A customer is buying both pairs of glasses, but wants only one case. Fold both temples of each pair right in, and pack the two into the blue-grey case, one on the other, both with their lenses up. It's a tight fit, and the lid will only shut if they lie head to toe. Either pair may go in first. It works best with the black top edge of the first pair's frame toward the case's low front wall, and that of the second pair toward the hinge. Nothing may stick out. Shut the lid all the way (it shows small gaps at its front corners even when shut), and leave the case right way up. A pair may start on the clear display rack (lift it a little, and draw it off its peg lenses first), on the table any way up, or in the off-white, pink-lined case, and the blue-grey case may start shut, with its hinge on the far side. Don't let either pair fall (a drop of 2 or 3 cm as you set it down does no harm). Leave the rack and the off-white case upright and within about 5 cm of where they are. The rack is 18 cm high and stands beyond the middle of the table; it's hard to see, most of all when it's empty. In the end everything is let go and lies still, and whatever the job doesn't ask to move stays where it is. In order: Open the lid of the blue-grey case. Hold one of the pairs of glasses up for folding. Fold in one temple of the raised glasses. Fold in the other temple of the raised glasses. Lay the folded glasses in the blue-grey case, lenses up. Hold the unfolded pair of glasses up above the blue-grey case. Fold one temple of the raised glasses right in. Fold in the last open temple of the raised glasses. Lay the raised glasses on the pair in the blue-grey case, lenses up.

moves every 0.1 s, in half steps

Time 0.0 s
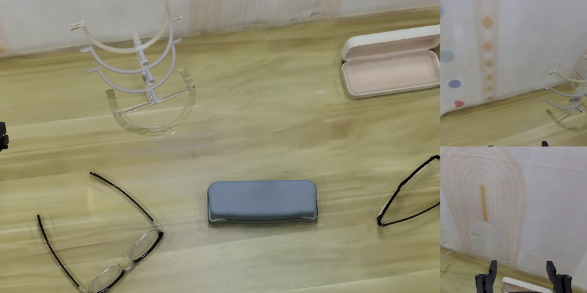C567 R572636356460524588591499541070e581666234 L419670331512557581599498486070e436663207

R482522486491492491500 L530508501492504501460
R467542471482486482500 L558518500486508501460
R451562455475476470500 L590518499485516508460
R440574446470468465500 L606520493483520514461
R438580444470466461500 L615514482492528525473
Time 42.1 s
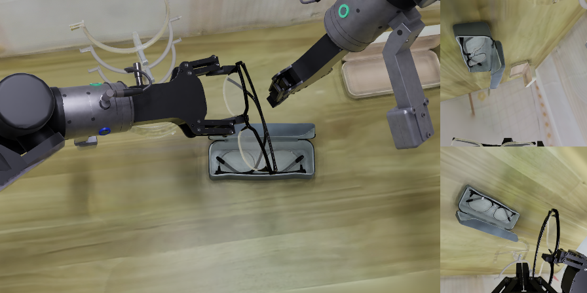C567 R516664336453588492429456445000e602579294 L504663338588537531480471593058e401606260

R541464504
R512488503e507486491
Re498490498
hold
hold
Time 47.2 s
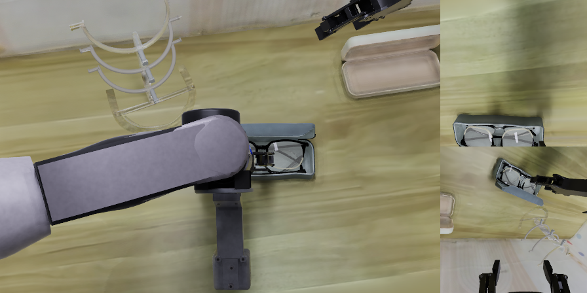C567 R535650354447585509423457452062e612575285 L505697328510593534401511501062e425616277

L498486498
hold
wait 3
L506472523492500505500
L515442545487498507500
L523444568491498507500
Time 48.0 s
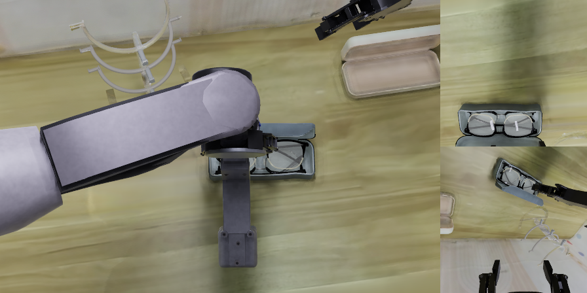C567 R535650354447585509423457452062e612575285 L506691333506596527400507500062e430611280

L523470566489500507500e574448539
L520492558485498510500e584452536
L513496565487498513500
L508516541493498507500
L506530521
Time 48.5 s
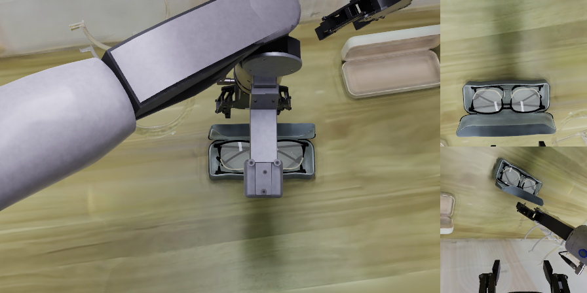C567 R535650354447585509423457452062e612575285 L510690345500598517400500499062e447605287

L501526492e506494501
L502512476e494482501
L498500478
L498502478
L500504478
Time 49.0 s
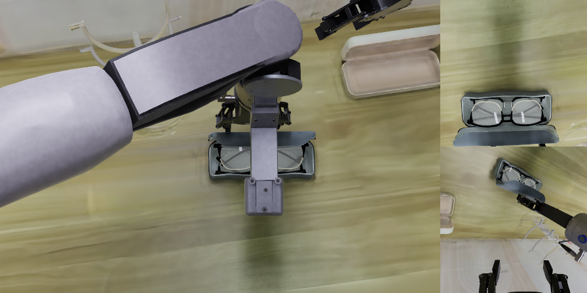C567 R535650354447585509423457452062e612575285 L510693340500599517400500499062e446603287

L500504478
L503496470e490476501
L506486459e488466501
L506454457
L507432451
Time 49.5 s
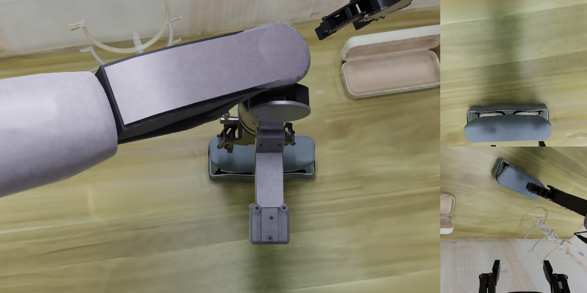C567 R535650354447585509423457452062e612575285 L511688330499599516400500498062e442598287

L509450473
L505482493e498478500
Le502486500
hold
hold
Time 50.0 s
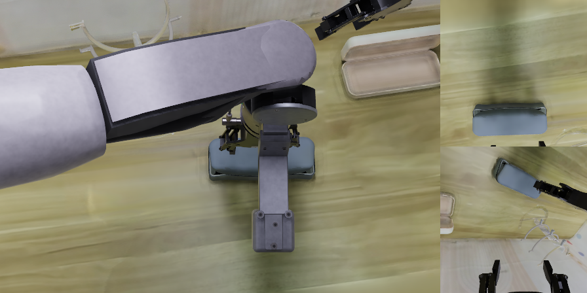C567 R535650354447585509423457452062e612575285 L511684328500599517400500499062e441593286

hold
hold
hold
hold
hold
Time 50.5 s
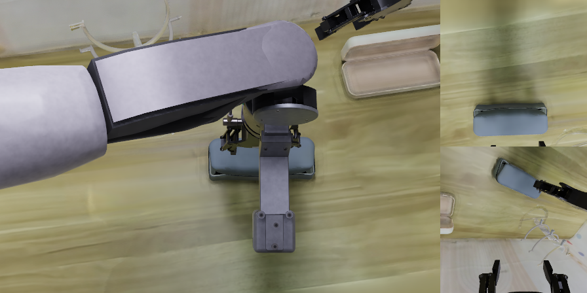C567 R535650354447585509423457452062e612575285 L512684328500599517400500499062e441593287

hold
hold
hold
hold
hold
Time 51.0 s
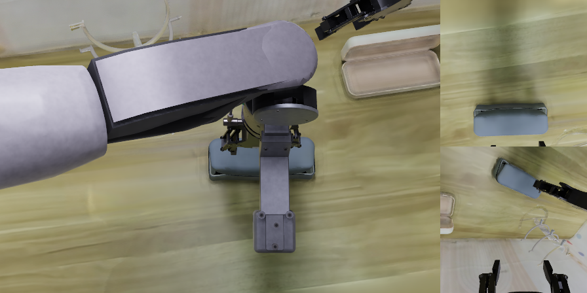C567 R535650354447585509423457452062e612575285 L512684328500599517400500499062e441593287

done
